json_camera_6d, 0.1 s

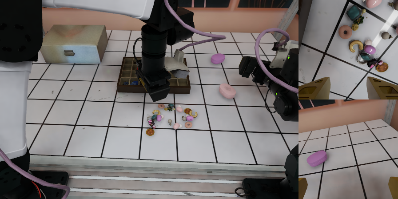R 360 -110 610, 14 -54 83, 98 19 -4, 93. L 8 -20 548, -1 70 72, 43 65 -62, 36. Camera 468, -1 -69 -72
{"right": {"position": [0.360, -0.110, 0.610], "rotation": [0.139, -0.817, -0.560, 0.980, 0.194, -0.040], "gripper": 0.093}, "left": {"position": [0.008, -0.020, 0.548], "rotation": [0.901, -0.303, 0.310, 0.434, 0.650, -0.624], "gripper": 0.036}}

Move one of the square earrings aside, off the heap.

{"right": {"position": [0.360, -0.110, 0.610], "rotation": [0.139, -0.816, -0.561, 0.980, 0.194, -0.039], "gripper": 0.093}, "left": {"position": [0.012, -0.006, 0.540], "rotation": [0.892, -0.334, 0.303, 0.451, 0.649, -0.613], "gripper": 0.037}}
